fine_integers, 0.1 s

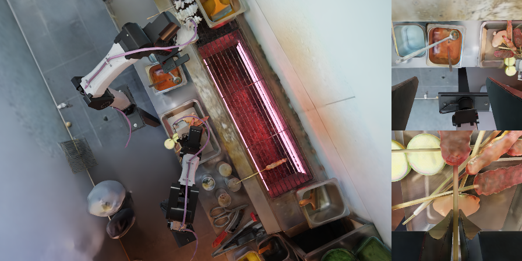R 191 18 82, -5 36 -93, 99 11 -2, 6. L 270 333 450, 45 0 -89, -1 -100 -1, 87. Camera 221 12 1364, 2 4 -100, 91 -42 0
19115,1755,8249,-18940,-21028,-3438,628,27037,33272,45009,-30535,145,-7210,8700

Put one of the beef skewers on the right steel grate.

19229,1959,9669,-18922,-21018,-3512,0,27049,33271,45024,-30532,146,-7225,8700
